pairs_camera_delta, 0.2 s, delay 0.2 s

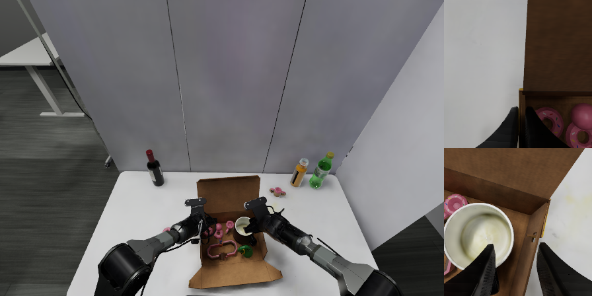R 138 285 835, -12 24 96, 93 -31 19, 33. L -94 308 897, -5 28 96, 100 -6 7, 5. Camera 945, 1 -71 -71

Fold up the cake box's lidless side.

R: position x=-13 y=+52 z=-33 rotation rx=+3.4 ry=-8.5 rz=-20.3 grip=+1 | L: position x=+0 y=+0 z=+0 rotation rx=+0.0 ry=-0.1 rz=-0.1 grip=-5
